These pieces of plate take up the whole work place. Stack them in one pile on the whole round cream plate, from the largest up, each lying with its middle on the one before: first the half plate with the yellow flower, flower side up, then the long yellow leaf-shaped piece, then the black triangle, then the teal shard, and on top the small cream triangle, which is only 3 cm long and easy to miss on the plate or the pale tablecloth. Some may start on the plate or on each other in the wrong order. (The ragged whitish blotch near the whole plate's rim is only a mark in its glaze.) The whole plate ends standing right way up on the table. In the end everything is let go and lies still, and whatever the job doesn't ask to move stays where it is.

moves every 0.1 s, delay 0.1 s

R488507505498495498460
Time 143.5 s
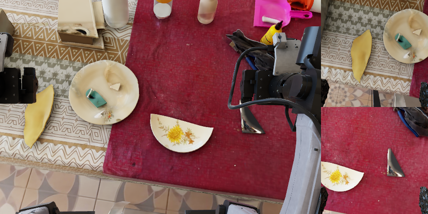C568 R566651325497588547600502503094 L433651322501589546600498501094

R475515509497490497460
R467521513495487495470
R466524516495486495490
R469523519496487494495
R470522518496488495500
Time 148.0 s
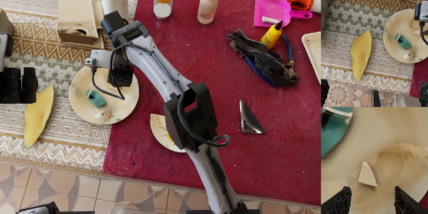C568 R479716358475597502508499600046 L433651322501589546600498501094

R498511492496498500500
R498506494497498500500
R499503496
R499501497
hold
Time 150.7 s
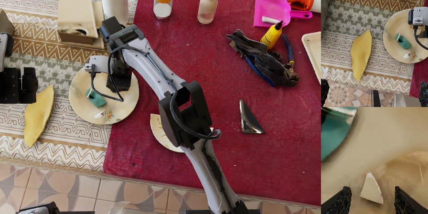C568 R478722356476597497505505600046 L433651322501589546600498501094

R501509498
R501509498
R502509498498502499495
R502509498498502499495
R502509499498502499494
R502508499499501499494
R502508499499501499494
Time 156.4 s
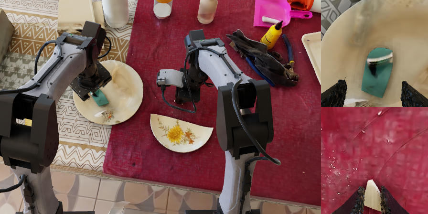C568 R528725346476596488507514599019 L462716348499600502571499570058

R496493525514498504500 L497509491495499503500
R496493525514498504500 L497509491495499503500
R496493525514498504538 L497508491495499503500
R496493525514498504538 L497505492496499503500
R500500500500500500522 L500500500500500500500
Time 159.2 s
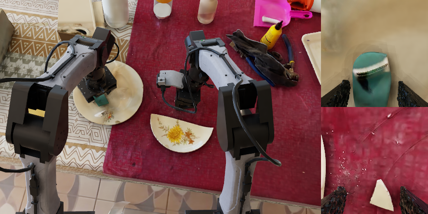C568 R528724344474596485507517598056 L465725348497600494582506558047

L500501500500501501492
L499501499500500501492
L499501499500500501492
L499501499500500501492
L499501498499500501492
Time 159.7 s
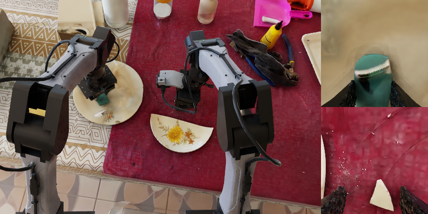C568 R528724344474596485507517598056 L465725349497600495582505557036

L499501498499500501492
L499501498499500501495
L499501498499500501495
R500491501502500501500 L499491498502500500506
R500481501505500501500 L499481498504500499500
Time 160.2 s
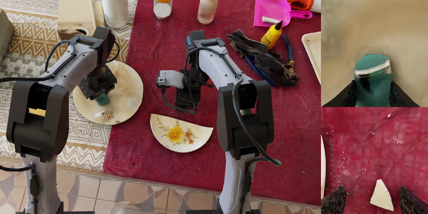C568 R528724344474596485507517598056 L465725349497600495582506557035

R500471501506500501500 L499470498505500499500
R500462501508499501500 L498460498507501498500
R507453491511497498538 L488448503507504498500
R512444485515494495538 L478440509508508497500
R517447480517493494519 L467448515507510498500
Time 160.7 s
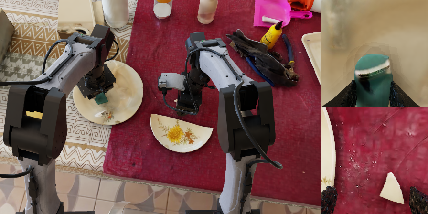C568 R531721339480596483507519598093 L464718348496600497584505554035

R520455480519492494500 L457459519507509498500
R522468478517491495500 L455468518506510498500
R522477480517491495500 L457474518505511498500
R522479486520491495500 L460477520506511498500
R523480490522491496500 L460482520505511498500
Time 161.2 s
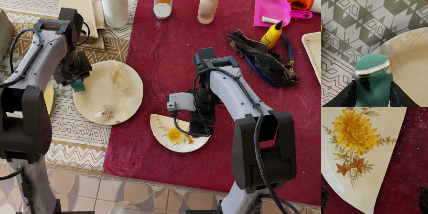C568 R541716321492598484500516599093 L446710356496600502589502546035

R519484498522491496500 L460489519503511498500
R515488505522492497500 L460493518502511498500
R512493509521492497500 L460492519503511498500
R507494516520494499500 L461493519503512497500
R502494523519495500500 L462494519504512497500
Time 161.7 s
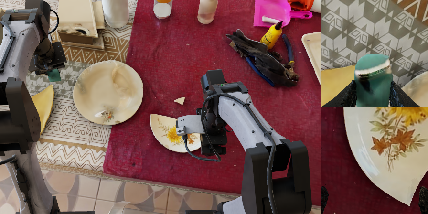C568 R549719311501599488494512599093 L428711362495600503593503537035

R498493529519497502500 L466496518504511497500
R497490528518497503500 L478495512503509497500
R496488526517497503500 L487500511504509496500
R496486525516497504500 L493503509504508496500
R496485524515498504500 L493506510505507496500
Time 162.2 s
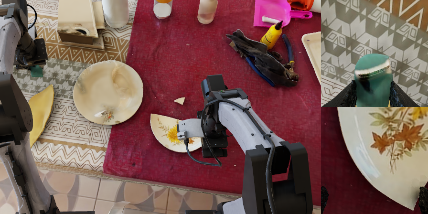C568 R549722312503600492492508599093 L417714365495600503596504528035

R495484523515498504500 L492507511506505496500
R496484523515498503500 L494506511506504496500
R496484521513498503500 L497505510506503496500
R497487516511499503500 L500506509505502496500
R497491510507499502500 L501506508505501496500
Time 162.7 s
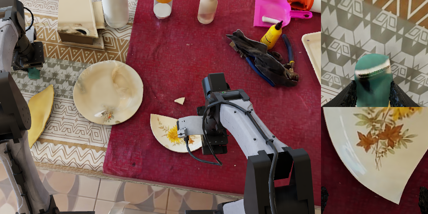C568 R549719316501600502490498600093 L415718366494600503597505522035

R497495506504500502500 L501507508505500495500
R497498502 L501507508505500495500
R498500500 L501504508505500496500
R498500500 L501501507505500496500
L501498507505500496500
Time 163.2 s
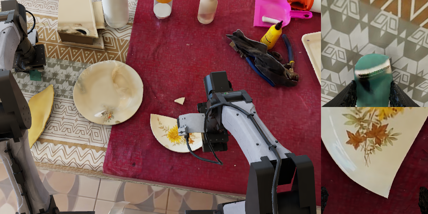C568 R548718318500600505490495599093 L415721366494600503598505521035

L501497507505500495500
L502496507505499495500
L502496507505499496500
L501496506505499496500
L501496504504500497500
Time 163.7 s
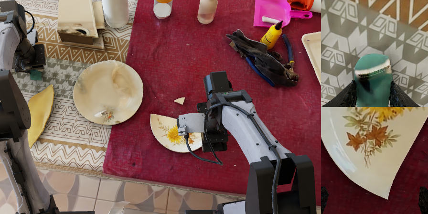C568 R548718318499600505490495599093 L415722367497600505598502521035

L501495503503500498500
L501493503
L501493502
L500493502
L500493501
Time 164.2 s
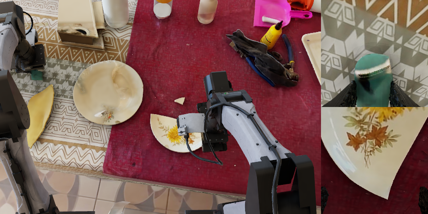C568 R548718318499600505490495599093 L415722368499600506598499522035

L500493501
R498506499496500499500 L498495502501499500500
R496512498494500499500 L496498502
R496512498494500499500 L496498503
R494512499494500499500 L496500503500499500500
R490509501495500499500 L497502503
R489509501495500499500 L497503503
R489508502496501499500 L497504504
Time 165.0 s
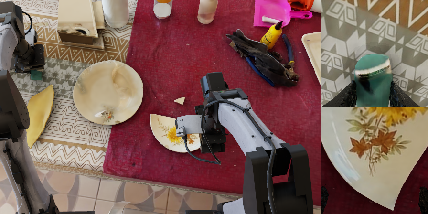C568 R547722317500600499489501599093 L415722368499600507598499522035

R490507501496501499500 L497505503
R489506501497501499500 L497506503
R490505501497501499500 L497506503499499500500
R492505501497501499500 L498506502
R493505501497501499500 L498506502
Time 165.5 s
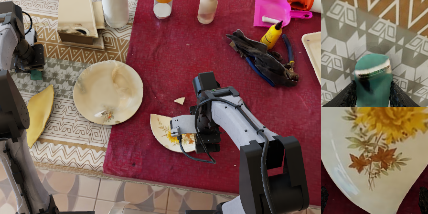C568 R544723317501600497489503599093 L414722368499600507598499522035

R494505501497501499500 L498506502
R495504500 L498506503
R496504501 L498506502
R497503501 L498508501
R497503500 L499510497
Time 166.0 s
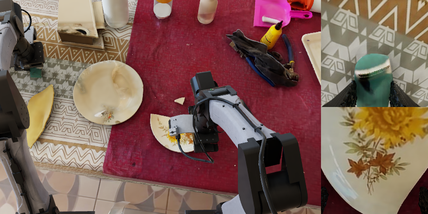C568 R543723317501600496490504599093 L414721369499600508598499522035

R497503500 L499507497
R497503499 L500503498
R499502499
hold
hold
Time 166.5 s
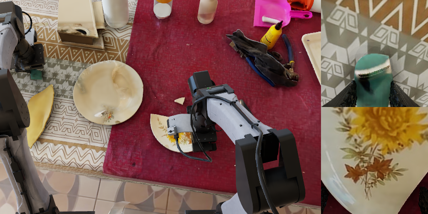C568 R542724317501600495490505599093 L414724369499600507597499522035

hold
hold
hold
hold
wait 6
R500501500 L500499500500500500532
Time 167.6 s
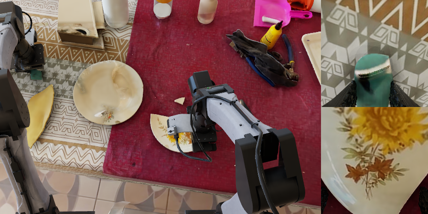C568 R542724317501600495490506599093 L414724369499600506597499522035

R500503500 L500499500500500500532
R500502500499500500493 L500499500500500500519
R500502500499500500493
R500501501500500500486
R500501500500500500486
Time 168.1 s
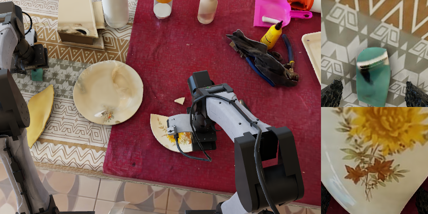C568 R542725317502600494490506599083 L414724368499600506597499522066

R500501499500500500486
R500501500500500500486
R500501500500500500493
R500501500500500500493
R500490500501500501493 L500490500502500500500
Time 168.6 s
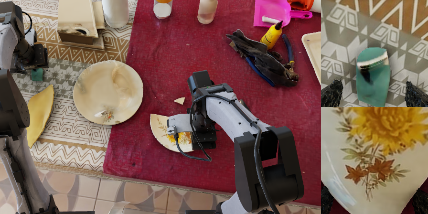C568 R542725317502600494490506599081 L414723369499600506597499522066

R500480500502500501490 L500479500504500501500
R498466500503503501490 L500467497504502500500
R495454503504506501490 L500454494504505500500
R484453509505510501490 L502451481504509500528
R473458511504512501490 L502452470505512499528
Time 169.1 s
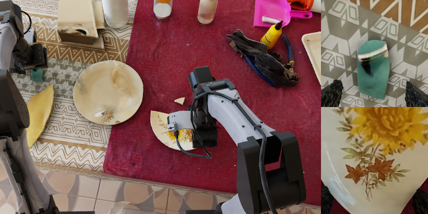C568 R541716319501600495495505600081 L414718367499600506598499521079

R467467509502514500490 L504461459503514499514
R463479510501515500490 L505476454501514498500
R462490511499516500490 L507488454501514498500
R461497513499516499490 L508494454501514498500
R473497510500512500490 L505493472504511498500
